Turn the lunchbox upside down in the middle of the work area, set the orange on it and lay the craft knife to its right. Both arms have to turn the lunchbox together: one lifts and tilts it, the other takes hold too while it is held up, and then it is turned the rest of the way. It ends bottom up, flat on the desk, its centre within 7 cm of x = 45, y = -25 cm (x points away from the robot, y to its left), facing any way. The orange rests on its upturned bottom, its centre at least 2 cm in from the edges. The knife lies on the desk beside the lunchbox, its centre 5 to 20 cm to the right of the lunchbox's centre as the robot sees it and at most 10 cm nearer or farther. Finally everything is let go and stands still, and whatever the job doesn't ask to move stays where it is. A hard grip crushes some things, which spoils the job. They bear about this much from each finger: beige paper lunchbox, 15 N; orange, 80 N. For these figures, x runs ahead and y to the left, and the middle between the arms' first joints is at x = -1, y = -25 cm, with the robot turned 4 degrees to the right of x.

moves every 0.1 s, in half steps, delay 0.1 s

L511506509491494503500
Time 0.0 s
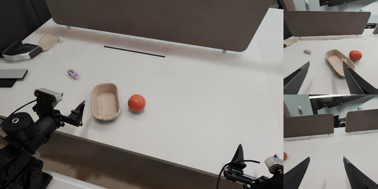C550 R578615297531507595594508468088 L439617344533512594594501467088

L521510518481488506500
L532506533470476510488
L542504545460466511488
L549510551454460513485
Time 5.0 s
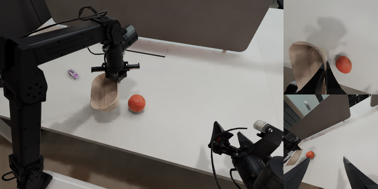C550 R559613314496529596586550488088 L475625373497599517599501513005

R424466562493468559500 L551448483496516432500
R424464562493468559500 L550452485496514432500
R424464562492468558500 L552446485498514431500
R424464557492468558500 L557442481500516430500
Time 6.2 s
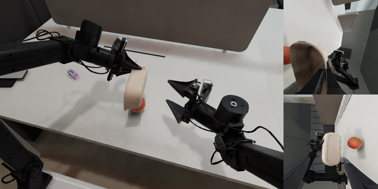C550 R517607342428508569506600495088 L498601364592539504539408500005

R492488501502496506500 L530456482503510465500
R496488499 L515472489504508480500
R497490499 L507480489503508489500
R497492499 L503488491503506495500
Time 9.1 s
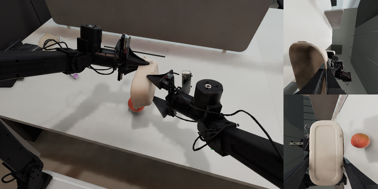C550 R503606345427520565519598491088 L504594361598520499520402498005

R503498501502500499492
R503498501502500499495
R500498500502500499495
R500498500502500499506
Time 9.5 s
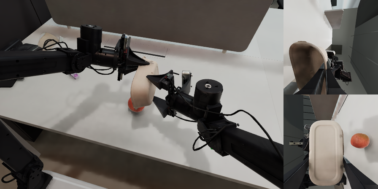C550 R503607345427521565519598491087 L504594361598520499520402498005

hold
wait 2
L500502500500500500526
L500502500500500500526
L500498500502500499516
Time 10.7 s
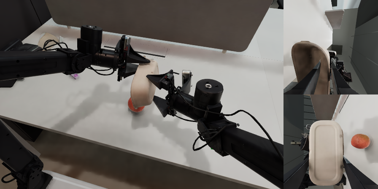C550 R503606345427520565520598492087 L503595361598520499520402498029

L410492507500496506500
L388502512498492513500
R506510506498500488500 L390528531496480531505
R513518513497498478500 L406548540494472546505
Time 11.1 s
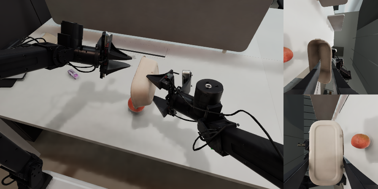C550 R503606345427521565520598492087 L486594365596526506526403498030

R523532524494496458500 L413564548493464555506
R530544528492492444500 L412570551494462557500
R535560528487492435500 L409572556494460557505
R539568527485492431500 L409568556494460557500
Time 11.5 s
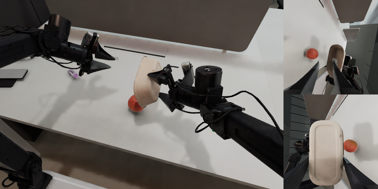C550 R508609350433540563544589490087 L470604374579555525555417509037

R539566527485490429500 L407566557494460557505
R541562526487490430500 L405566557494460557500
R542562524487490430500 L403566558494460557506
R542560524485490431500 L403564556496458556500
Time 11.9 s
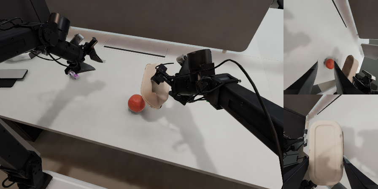C550 R516619357454569556577562487087 L453615385547579539576442527043

R540558525485490431500 L403560556496456556505
R542556524485490431500 L403558556496456556500
R540554518486490433500 L403558556496456556505
R534550514487492435500 L402558554496456556500
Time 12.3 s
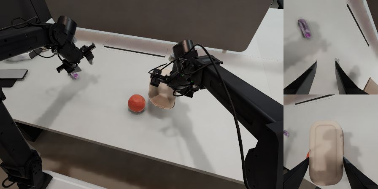C550 R524627363484586549596524489087 L436627396506590544583471548049

R522554508489494453500 L408550548496460552505
R513562502492496471500 L415544543499462547500
R504558499496498487500 L436530530499470536500
R497550499498500494500 L453520518498478526500
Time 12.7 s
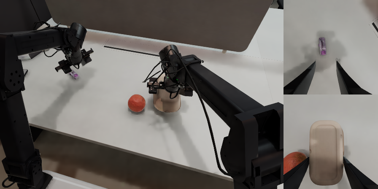C550 R527636365504590544600499492087 L421636405469586540575497566054

R491540497 L473504507501488515500
R490534495 L485500499498492507500
R495522497 L491500497499496504500
R501512497 L492500494
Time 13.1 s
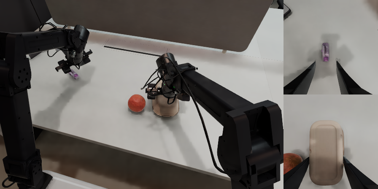C550 R526642365505590544600498493087 L418638407461584538571502570054

R503508497499500498514 L492500494
R503508497 L492498496
R503504497 L495498497
R501502497 L497500497
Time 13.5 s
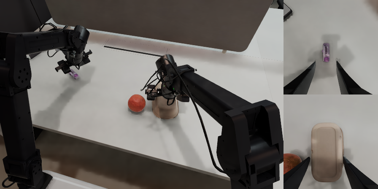C550 R525643365505590544600498493087 L418638407459583537571503570054

hold
R502502499509500497500
R502500499522500497500
R497490505533500497500
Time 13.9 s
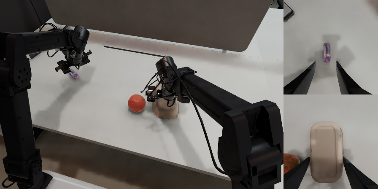C550 R526645364507588546600496493088 L417638407459583537571504571054

R496478514538500500500
R496456514525500500500
R497438509513500502500
R475436496500488500500
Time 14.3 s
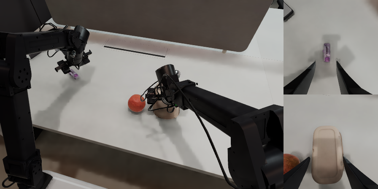C550 R526641365507580560600497492088 L417638407459583537570504571054

R454448484493474498500
R420470464482454496500
R400482453475442496500
R397490452475440496500
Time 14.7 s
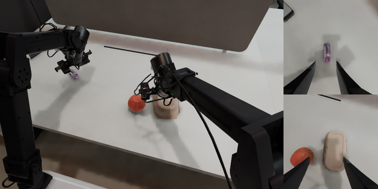C550 R516631362498582557599496510088 L417638407459583537570504571054

R408502451475444494500
R437504462482460496500
R457502472486472496500
R478504486491484499500
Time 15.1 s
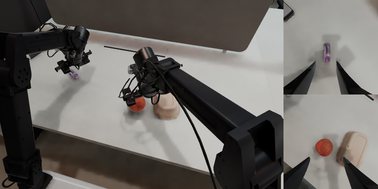C550 R500629356484588544592496540088 L417638407459583537570504571054

R493506492496492499500
R496506495
R497504497
R497502499
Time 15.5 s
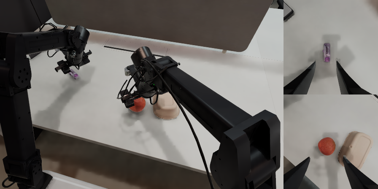C550 R499629355484590541590496544088 L417638407459583537570504571054

R496502499
R497502499
hold
hold
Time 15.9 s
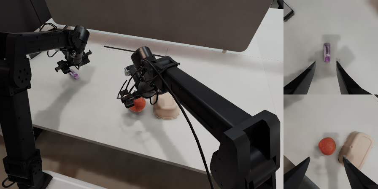C550 R499630355483590541589497545088 L417638407459583537570504571054

R494518508 L489516510
R489536516 L479534520500496500500
R487548523 L475550525
R485548524 L480556523
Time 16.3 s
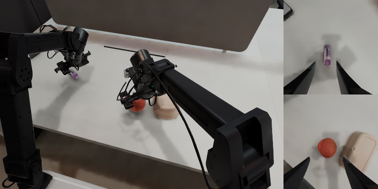C550 R498634356483590540589497545088 L415642408458583536569504572054

R485544524 L486546522
R487544523 L489544518
R488538521 L496526512
R489532518 L501512508
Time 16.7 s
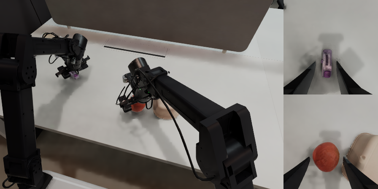C550 R496644360483590540589497545088 L411650411457583536568504573054

R494514513 L504504505
R496502508 L504504505
R497494505501502502460 L504504505499504498460
R499496504501502502460 L504504505499504498460
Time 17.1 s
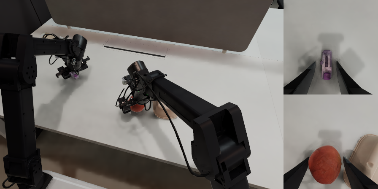C550 R495647362483590540589497545081 L411650411457583536569504573048

R501500502500500500460 L503504503499502498460
R502500499500500500460 L501502504501500497476
R502500499500500500460 L501502502501500497476
R502500499500500500460 L503502501500500500476
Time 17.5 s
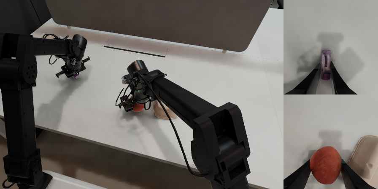C550 R494647362482590540589497545067 L412651412458583536569504572025

R502476499 L502480499
R501452497 L499460498
R503420495 L499438498500520500490
R503396495 L502424499502538499490
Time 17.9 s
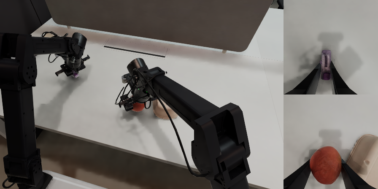C550 R495644361483591538589497545067 L412648412459584536571504571025

R503404495 L501424502503546501490
R503428495 L499434504501544502490
R503464495 L503454503501534502490
R501482497 L503464501501524502490
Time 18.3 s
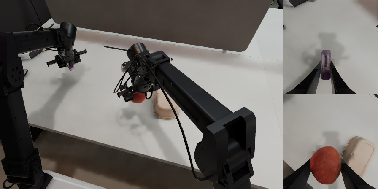C550 R495630360483590539589497545067 L412636412470584545586503551025

R501486502 L502478499501514502490
R499484504 L499486498502506499490
R497484503 L500488500
R497486503 L500490500
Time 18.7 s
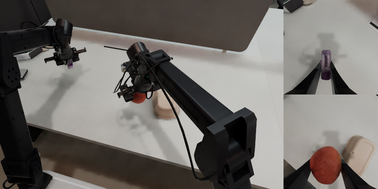C550 R496630360483591539589497545067 L412634412474584547590503544025

R499488503 L500490500
R499490503 L500490500
R499492503 L499492503
R499496503 L499496503
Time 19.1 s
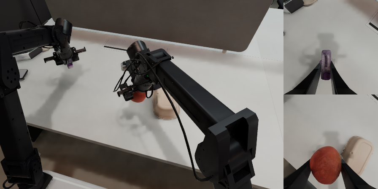C550 R496629360483590540589497545067 L412633412474584548590503544025

hold
hold
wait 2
R524500509500502500490
R551500519
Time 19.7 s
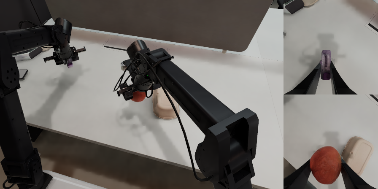C550 R496628360482590540589498545067 L412633412474584548590502544025

R598500535499506498490
R627502544501508497490
R628506543499508498490
R614508538
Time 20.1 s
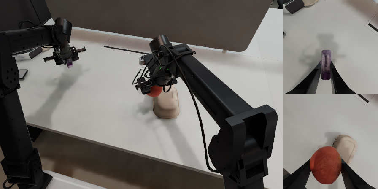C550 R514628367485590541592497540067 L412632412474584548590502544025

R562524521
R521544506
R494552496 L516482492500508500490
R491542499 L533464485500516500490
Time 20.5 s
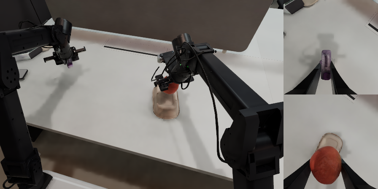C550 R527631371485590542592497539067 L412632412474584549590502544025

R496526499 L560432471498528501490
R496516499 L582416462496538501490
R497512497498500501522 L597406455498544501490
R495510497498500501522 L600410452498544501490
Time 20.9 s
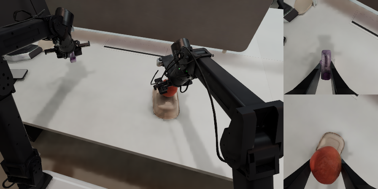C550 R527634371485590542592497539068 L424618408483583553596502527025

R497510497498500501519 L609426447496546501490
R497512492 L616436442494546502490
R498510494 L621454438494548502490
R499506496 L624466437496548501490
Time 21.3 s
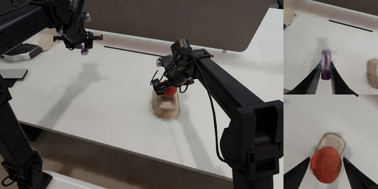C550 R526634372484589542592497540087 L445603399499583556600502498025

R504484488 L628482436496548501490
R508462480 L631490437497546499490
R520422464 L631500437497544499490
R529394454 L629504438498542501490
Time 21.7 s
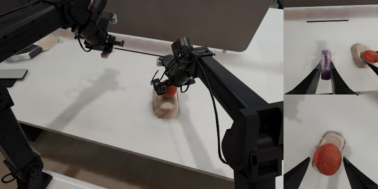C550 R527630369485590541592498540087 L470599387516583553595502468025

R565424436506516500500 L631508439498542501490
R597466423510532499500 L631514439498544501490
R616496425512542498500 L631514437498544501490
R617494433516544499500 L631512439498544501490
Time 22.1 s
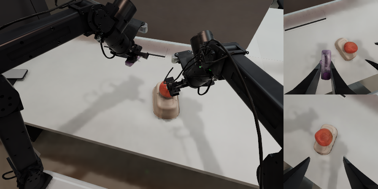C550 R539618355489589545595497530087 L494600376530583547582502443025

R615494434519542500500 L631516439498544501490
R614496432517542501500 L629526438499546503490
R616496431516542499500 L624544437497548503490
R616496430516540499500 L623554438497548503490
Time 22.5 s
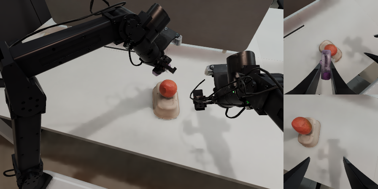C550 R561618339502584554600495503087 L520603364542583536562503422025

R616498430516540499500 L616570442498548501490
R615500428515540499500 L612578443500546500490
R601500437513536500500 L604592450499546498490
R588498443513532500500 L598600452499546498490
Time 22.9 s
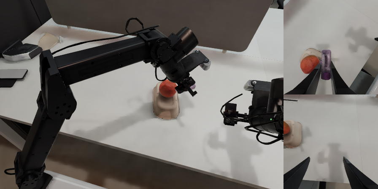C550 R582617324517579559597496477087 L541617354549584522537502407025

R563500462509522501500 L589600457499544498490
R544500475506514500500 L585596457499542498490
R522502490503506501500 L563588466499532498490
R509502497 L540582476499522498490
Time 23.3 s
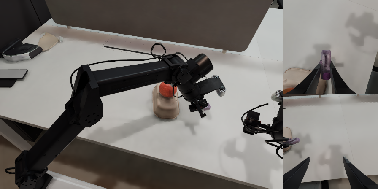C550 R593617316525576561593498464087 L556636347553584508512502401025

R503504501 L520562489499510496490
R503504501 L511550494499504496490
R503504501 L507536496
R505502503 L507526496
